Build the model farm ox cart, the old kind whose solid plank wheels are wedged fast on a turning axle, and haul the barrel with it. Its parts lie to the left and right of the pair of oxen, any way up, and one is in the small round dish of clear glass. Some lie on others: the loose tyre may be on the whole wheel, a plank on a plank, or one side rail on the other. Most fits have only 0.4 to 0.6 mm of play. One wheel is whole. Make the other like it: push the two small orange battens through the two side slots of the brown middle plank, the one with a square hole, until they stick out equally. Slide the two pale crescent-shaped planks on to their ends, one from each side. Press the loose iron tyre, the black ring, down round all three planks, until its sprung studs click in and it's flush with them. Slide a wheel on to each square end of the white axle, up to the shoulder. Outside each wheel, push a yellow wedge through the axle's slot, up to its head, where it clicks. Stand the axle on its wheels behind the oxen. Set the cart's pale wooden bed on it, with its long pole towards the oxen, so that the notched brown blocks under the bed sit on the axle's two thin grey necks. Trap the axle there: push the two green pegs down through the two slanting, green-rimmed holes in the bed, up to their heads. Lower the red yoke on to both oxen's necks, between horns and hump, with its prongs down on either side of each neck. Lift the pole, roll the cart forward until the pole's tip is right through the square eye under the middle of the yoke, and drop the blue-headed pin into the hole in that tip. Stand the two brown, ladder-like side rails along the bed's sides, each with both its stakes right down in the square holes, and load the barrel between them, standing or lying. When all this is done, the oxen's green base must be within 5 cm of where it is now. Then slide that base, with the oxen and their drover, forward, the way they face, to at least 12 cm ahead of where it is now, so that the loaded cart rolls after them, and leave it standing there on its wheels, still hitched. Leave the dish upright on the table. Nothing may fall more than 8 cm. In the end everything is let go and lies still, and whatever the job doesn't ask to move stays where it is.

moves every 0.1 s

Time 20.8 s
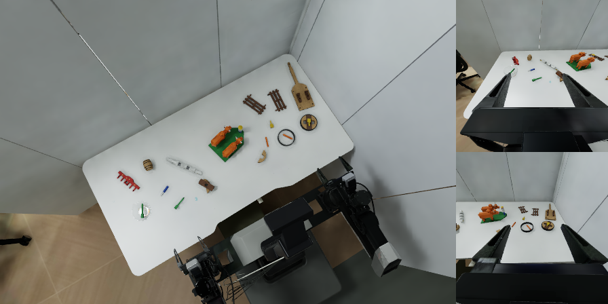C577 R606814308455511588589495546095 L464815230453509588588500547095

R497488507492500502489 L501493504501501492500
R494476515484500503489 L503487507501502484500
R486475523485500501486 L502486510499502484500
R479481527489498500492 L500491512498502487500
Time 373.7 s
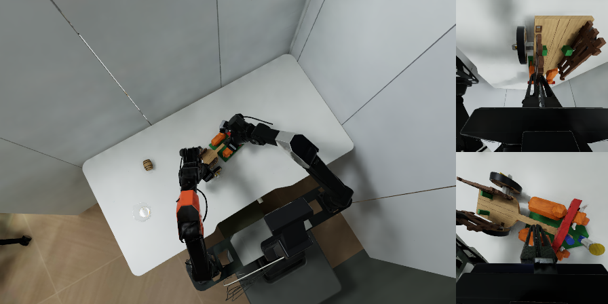C577 R500848338441581501539527588000 L483839309530591530429500571006

R501508503
R501508503
R501508503
R501507503
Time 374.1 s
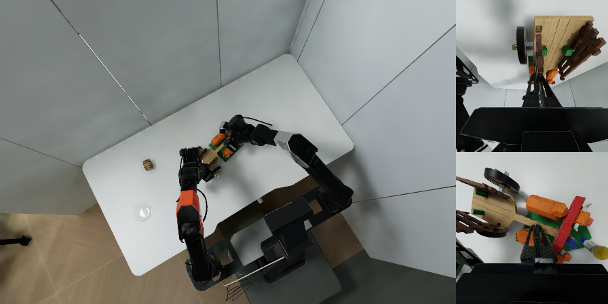C577 R500850338441581501539527588000 L483839309530591530429500571006

R501504503
R501503502
R501503502
R501503502
R502503502
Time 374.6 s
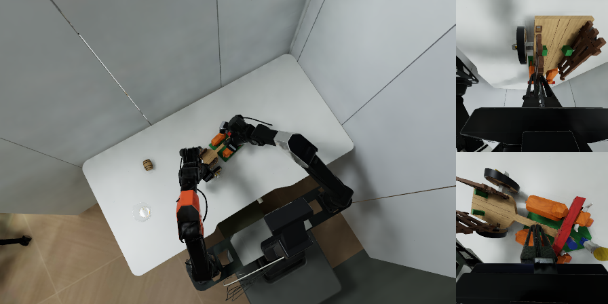C577 R500851338441581501539527588000 L483839309530591530429500571006

R501503502
R502503502
R501502501
R501502501
R501502501
R501502501
R501502501
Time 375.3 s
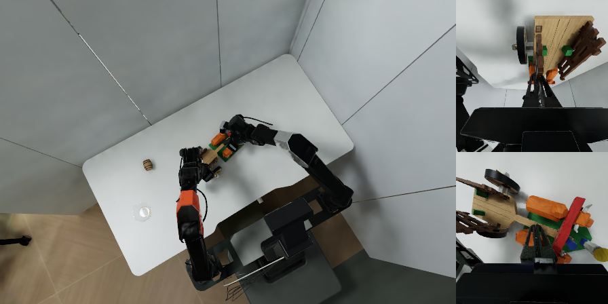C577 R500851338440580501539528588000 L483839309530591530429500571006

R501502501
R501502501
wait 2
L499502500
L499505500
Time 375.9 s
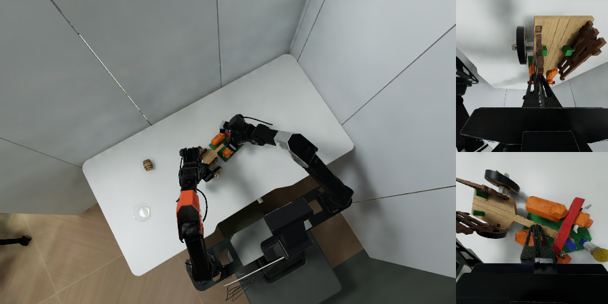C577 R499851338440580501539528588000 L483839309530590531429500570006

L498506500
L498507500499501500495
L498506500
L499505500
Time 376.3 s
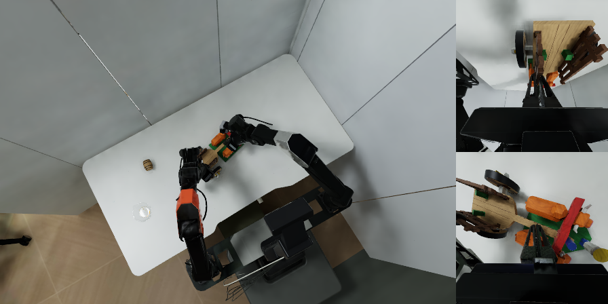C577 R499851338440580501539528588000 L482841309530591530430500571006

L499504500
L499504500
L499505500
L500507499
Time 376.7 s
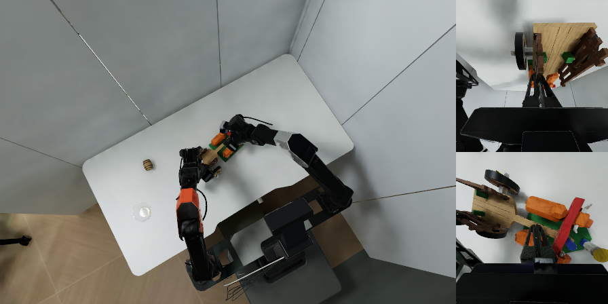C577 R499851338440580501539528588000 L482843309530591530430500571006

L500508499
L499509500
L499507500
L499504500
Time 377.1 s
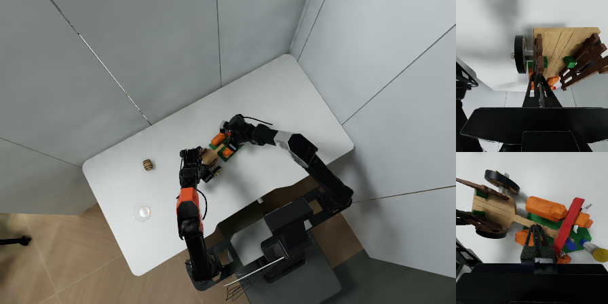C577 R499851338440580501539528588000 L482845309530591530430500571006

L500503500
L499503500
L499503500
L499503500
L499503500
L500503500
L500503500
L500501500
L500500500
L500500500500499500514
L500500500500500500509
L500500500500500500505
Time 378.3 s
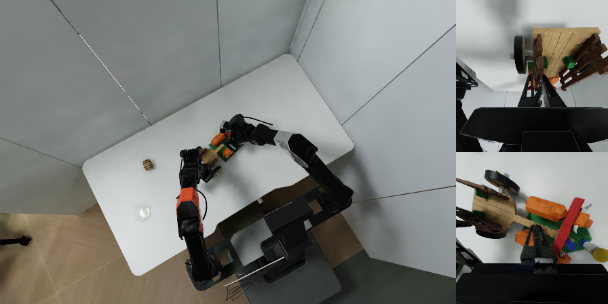C577 R499851338440580501539528588000 L482845309530591530430500571015

hold
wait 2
R500489499 L501484500
R498477498 L502469500
R506467504502498502500 L496469503504503502500
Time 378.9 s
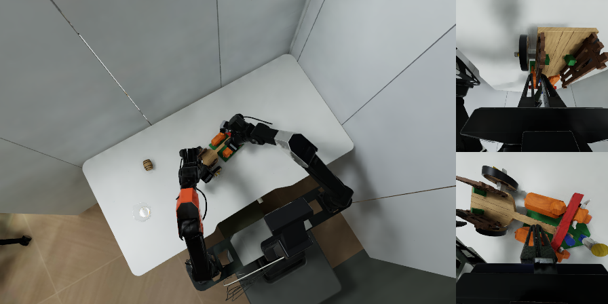C577 R501850338443582500540527587000 L482841308530591528430501572015

R510459511505497506500 L490473504508506504500
R512461513505498506500 L488482501506504504500
R517472514508497508514 L482490500508506506500
R522481515512495510512 L478495500511511509500
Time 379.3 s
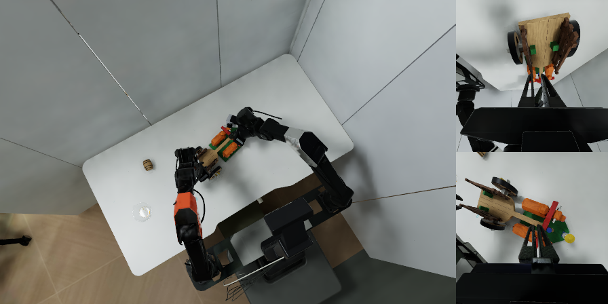C577 R507840344437577506534521592007 L478835310527590535440488579015

R529490518513496509521 L470497498512511510500
R531492519514497509514 L465497498511510510500
R519492510508498507507 L475496498507504506500
R516500509507499505508 L483496499507504506504
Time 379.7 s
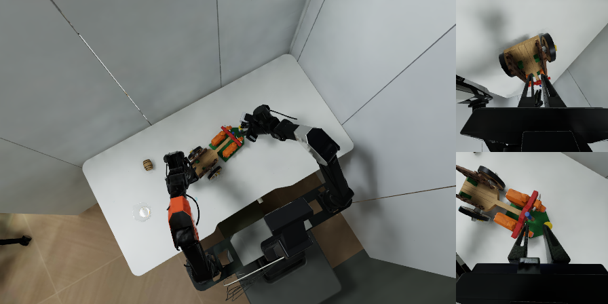C577 R518842351432572514531511594024 L468835309521588542451472583015

R516507513510497506507 L487497499509509509500
R514507507506498504500 L490497499506506507500
R511514506504500503500 L489497499505504507505
R505520504505498504500 L489497500507507509500
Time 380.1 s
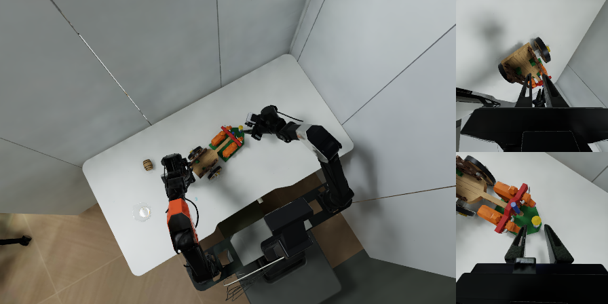C577 R523847355428566520528502596031 L464835309517586549466459585021

R505526502504498503500 L488497499506507508500
R504515500 L485497499507508510500
L481497500509509513500
R495489500502498502500 L479497498508509514507
